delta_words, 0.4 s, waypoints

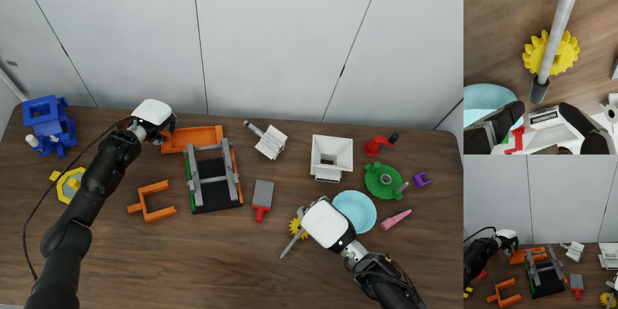R 214 943 283, 18 80 57, -86 -15 49, 37, tips -6 128 181, -7 183 178, -16 123 108, -30 128 112, -51 130 118. L -186 954 527, 13 99 -11, 59 1 81, 19, tips 45 141 167, 43 178 162, 39 129 100, 54 131 101, 76 130 103. Camera 1005, 0 90 44, 100 0 0

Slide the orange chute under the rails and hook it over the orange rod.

R right 0 open 7t500500500i500499500 L up 26 away 5 tipaway 1 ccw 1 tipright 1 close 19
